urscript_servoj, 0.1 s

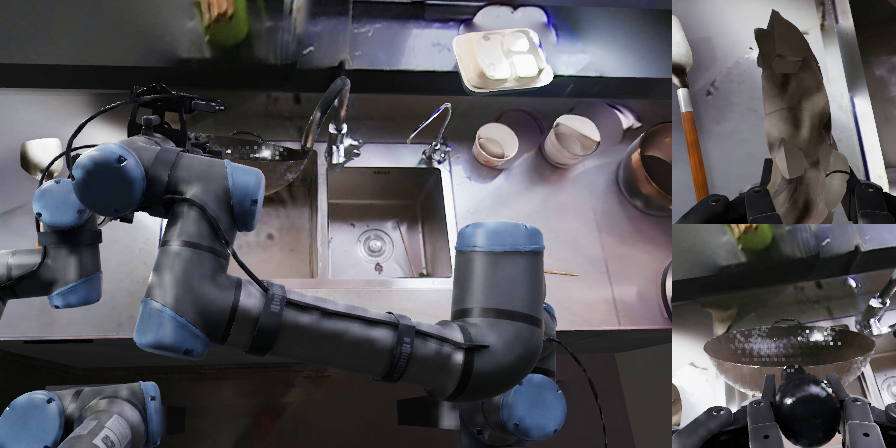R joints -11 -119 -44 -105 53 86, 420 163 660, 60 -10 -79, -16 -99 0, 36. L joints -86 -70 -134 -45 98 15, 407 384 409, 34 16 -93, -13 -97 -21, 41. Camera 0 0 1396, 36 -9 -93, -4 -100 8
servoj([-0.1909, -2.0700, -0.7760, -1.8393, 0.9175, 1.5094]) # right
rq_move(149) # right
servoj([-1.4979, -1.2286, -2.3340, -0.7856, 1.7048, 0.2554]) # left
rq_move(136) # left

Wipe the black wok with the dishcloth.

servoj([-0.2547, -2.1387, -0.5988, -1.9072, 0.9853, 1.4339]) # right
rq_move(255) # right
rq_move(249) # left
